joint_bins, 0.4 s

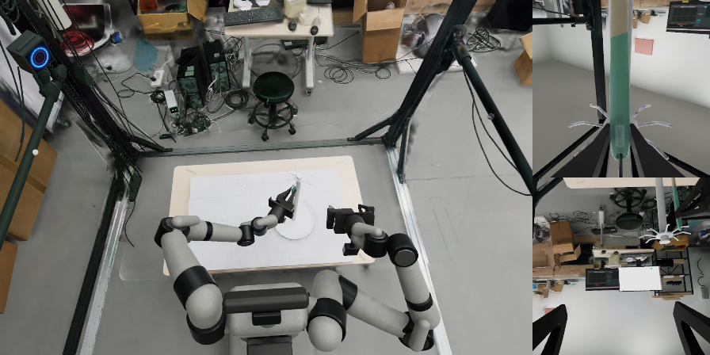R joints 42 72 121 -140 18 -67 -82, 277 -255 562, 79 -1 -61, 2 100 1, 88. L joints -68 23 -107 -99 -124 41 -48, 438 -119 382, 81 -59 0, 59 81 -1, 15. Camera -101 -8 1449, 49 -1 -87, -6 -100 -2

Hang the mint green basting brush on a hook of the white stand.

128 128 128 128 128 128 128 250 129 128 128 129 127 129 128 86
